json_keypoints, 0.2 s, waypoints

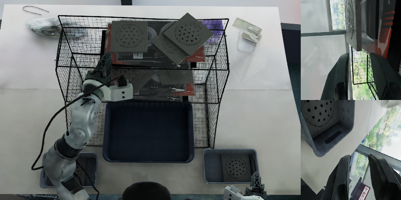R 163 -341 120, 82 -29 -49, 52 3 86, 25. L 427 107 419, 94 -28 -20, -19 6 -98, 25. Camera -1 4 1147, 39 -1 -92, -1 -100 1
{"right": {"points": [64.4, -306.2, 177.9, 151.7, -341.4, 100.2, 175.1, -339.9, 138.8]}, "left": {"points": [314.2, 140.6, 442.7, 422.8, 108.8, 396.9, 431.3, 105.9, 441.5]}}

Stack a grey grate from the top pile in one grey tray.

{"right": {"points": [64.4, -306.1, 177.9, 151.5, -341.4, 99.8, 175.3, -339.8, 139.2]}, "left": {"points": [322.9, 137.7, 439.8, 431.6, 105.9, 394.0, 440.0, 103.0, 438.8]}}
